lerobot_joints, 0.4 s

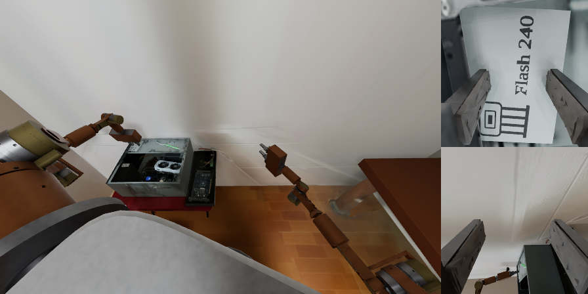R joints 135 -95 -118 -48 137 14 -29, 704 41 277, 64 76 -10, -4 -10 -99, 44. L joints 75 50 -93 -61 -49 67 -9, 525 869 183, 21 7 -98, 29 -96 -1, 37. Base. Head 23 49. Camera 114 22 919, 60 28 -75, 38 -92 -4
{"right_j1.pos": 134.5, "right_j2.pos": -95.5, "right_j3.pos": -118.1, "right_j4.pos": -47.7, "right_j5.pos": 137.1, "right_j6.pos": 14.3, "right_j7.pos": -28.8, "right_grip.pos": 53, "left_j1.pos": 75.2, "left_j2.pos": 50.1, "left_j3.pos": -92.6, "left_j4.pos": -61.1, "left_j5.pos": -48.8, "left_j6.pos": 67.5, "left_j7.pos": -8.6, "left_grip.pos": 44, "forward.pos": 0.0, "left.pos": 0.0, "turn_left.pos": 0.0, "pan.pos": 22.8, "tilt.pos": 48.8}

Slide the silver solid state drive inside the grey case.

{"right_j1.pos": 134.5, "right_j2.pos": -95.5, "right_j3.pos": -118.1, "right_j4.pos": -47.7, "right_j5.pos": 137.1, "right_j6.pos": 14.3, "right_j7.pos": -28.8, "right_grip.pos": 52, "left_j1.pos": 74.1, "left_j2.pos": 51.0, "left_j3.pos": -92.0, "left_j4.pos": -61.8, "left_j5.pos": -45.9, "left_j6.pos": 68.4, "left_j7.pos": -16.3, "left_grip.pos": 44, "forward.pos": 0.0, "left.pos": 0.0, "turn_left.pos": 0.1, "pan.pos": 22.8, "tilt.pos": 48.7}
